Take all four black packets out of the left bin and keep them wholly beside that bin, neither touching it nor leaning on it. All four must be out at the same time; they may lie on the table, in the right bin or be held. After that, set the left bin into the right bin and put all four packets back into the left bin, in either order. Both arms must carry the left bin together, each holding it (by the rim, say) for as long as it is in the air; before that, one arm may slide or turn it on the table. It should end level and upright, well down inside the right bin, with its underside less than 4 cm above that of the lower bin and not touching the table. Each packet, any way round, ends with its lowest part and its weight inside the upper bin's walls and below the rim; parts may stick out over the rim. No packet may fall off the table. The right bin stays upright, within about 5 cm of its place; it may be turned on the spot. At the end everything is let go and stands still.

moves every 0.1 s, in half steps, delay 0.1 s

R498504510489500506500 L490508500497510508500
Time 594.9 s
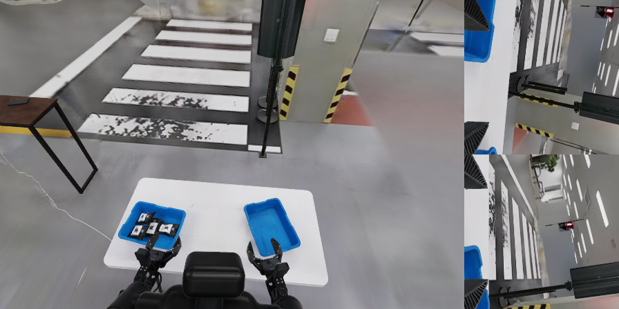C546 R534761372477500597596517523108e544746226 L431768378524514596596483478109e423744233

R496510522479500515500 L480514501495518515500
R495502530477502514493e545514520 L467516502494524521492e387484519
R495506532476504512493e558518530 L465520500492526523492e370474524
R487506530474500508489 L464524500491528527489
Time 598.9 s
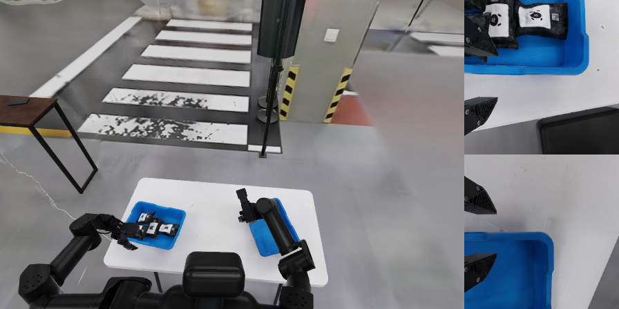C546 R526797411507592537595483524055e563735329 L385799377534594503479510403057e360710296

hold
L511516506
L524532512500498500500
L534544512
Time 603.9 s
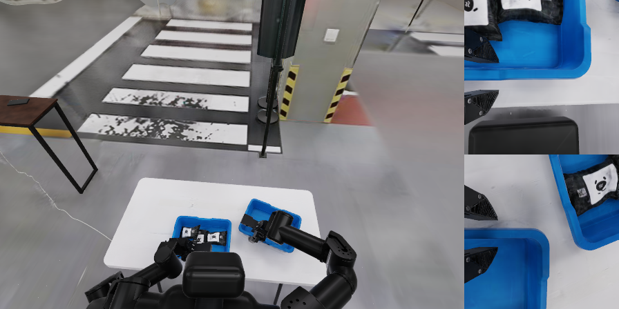C546 R532808391476592530542482589040e597712321 L466812360533594507492510401039e388749299

R502504490 L506496501
R501502494 L502498502
hold
R502482490 L494478499
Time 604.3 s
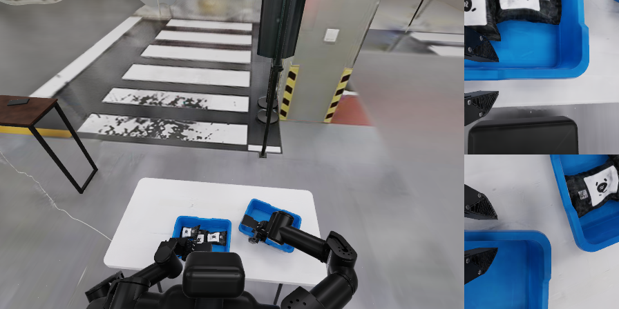C546 R532809390476593529542483589041e597711320 L467812360533594507491510401041e388749299

R505462485 L486456500
R481456491498492500508 L471448517502500500505
R456462494496488499508 L464452532502498500505
R437480499494486501514e470506531 L459472548500498500510
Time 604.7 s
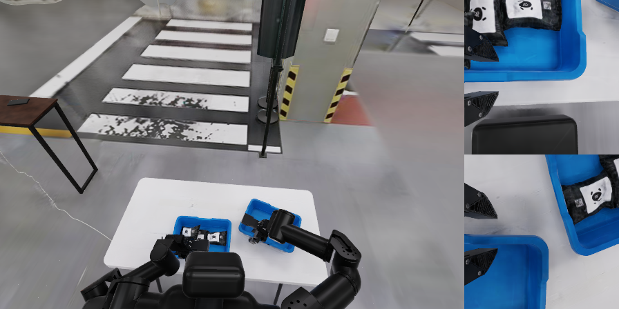C546 R531802388475593527540485590045e598709321 L463804361533594506491510401043e385747300

R433494503494486501510e462514534 L460488556500498500508
R433502503494486501514 L455498563500498502512
R435504503492486501510 L459498562500498502508
R436502505492486501513 L457500564498496502512
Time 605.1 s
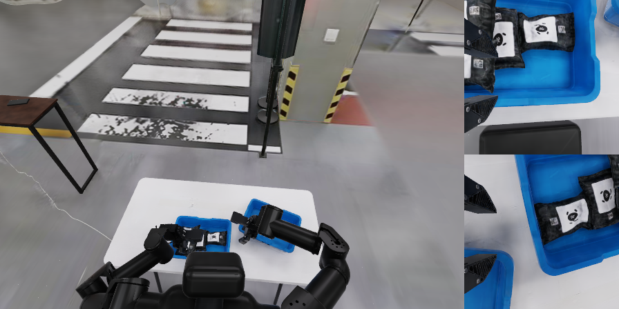C546 R517801388472594519530490595059e590710328 L455801372533594506491509401054e383744304

R434502505494486501509 L459500562498498500508
R436502505494486499513 L459498564500498500512
R438502504494486499510 L460498558500498502509
R463500504496492499507 L473498536500498502506
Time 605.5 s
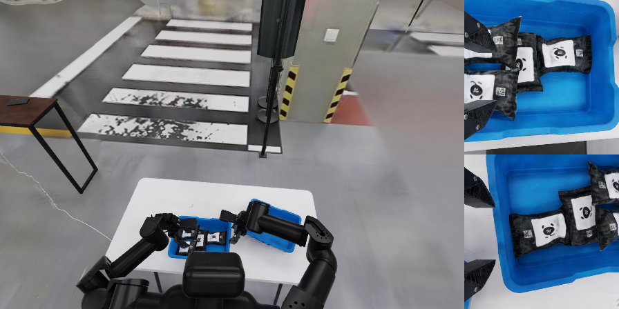C546 R503801388470595511520495598073e580710335 L447802384533594505492508401067e383742309

R471502503496494499510 L480498531498498500509
R467502502496494499508e472508511 L480500531498498500507
R463500502498492502506e472510511 L478500535500498500505
R472502499498494502500 L486500524
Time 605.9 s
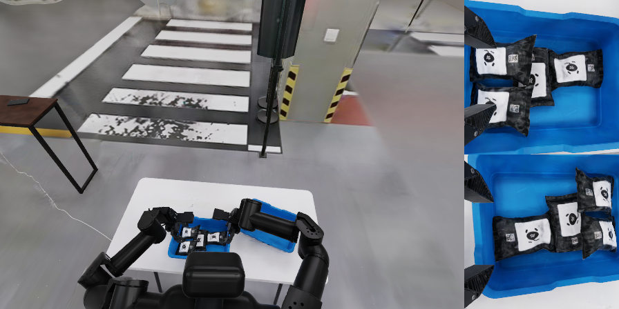C546 R496801389470595507514497599083e573710339 L443801391532594505493508401075e384740313

R478502500498496500506 L486498520500498500506
R482502499498496500506 L489498516500498500505
R486500502 L491500515
R487502502498498500500 L492500513
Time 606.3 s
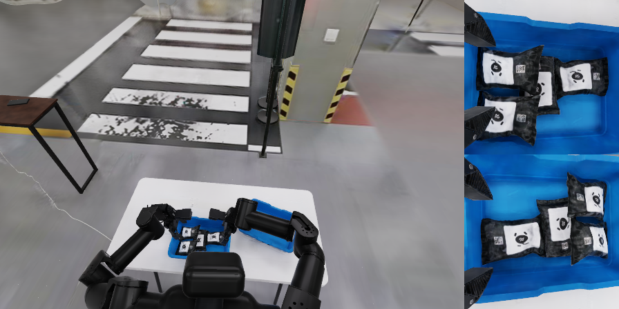C546 R492801389469595505512499599089e570711341 L440801395532594506494508401080e385740315

R486500500 L492500513
R486500502498496500500 L492500513
R490500500 L494500509
R496500501 L497500504
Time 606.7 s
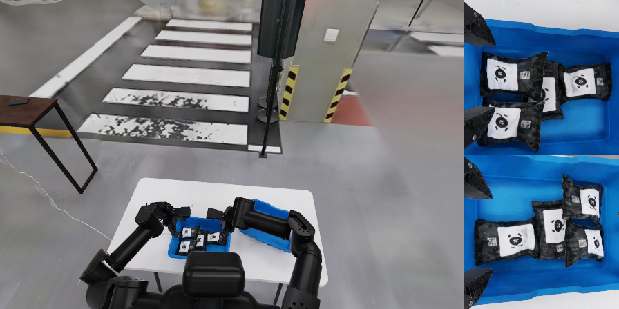C546 R489801389469595503510500600090e567711342 L439802398532594506494508401080e385739316

hold
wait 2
L506518501498504500500
L512538502498506500500
L516554501
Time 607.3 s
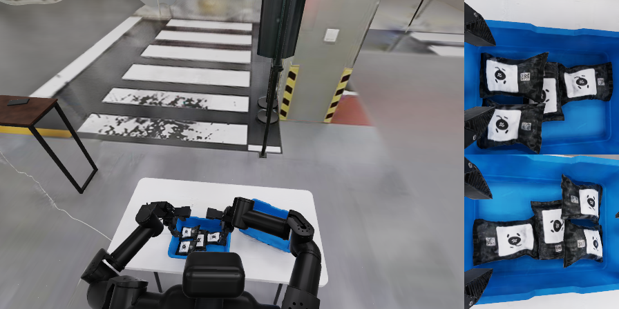C546 R489801389469595503509500600090e567711342 L439804398533594505492507401080e386740317

L518560503500504500500
L518560501
L514556500
L512544500
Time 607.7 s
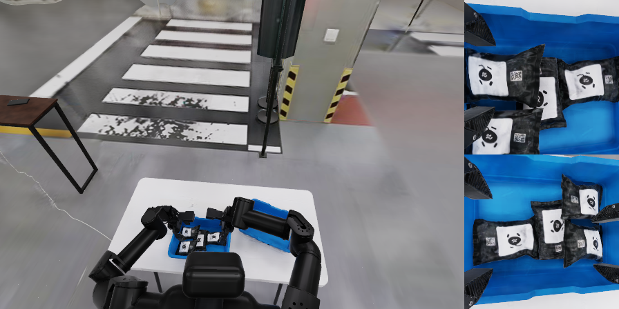C546 R489801389469595503509500600090e567711342 L443815399533594504490508401081e391743318

L510536500
L505522495498500502460
L501512494498500502460
L499506496500500502468
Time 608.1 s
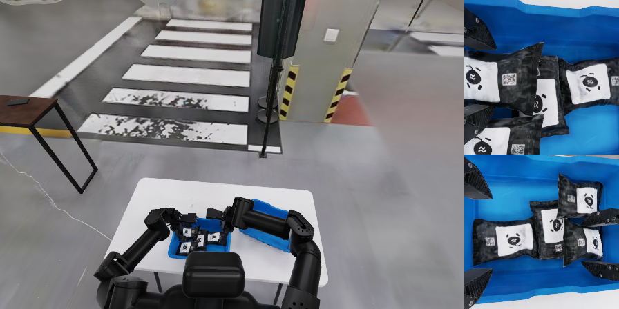C546 R489801389469595503509500600090e567711342 L445820399533594504490507401067e394744319

L498504500500500500480
L498504498500500500480
L498504498500500500480
L498504498
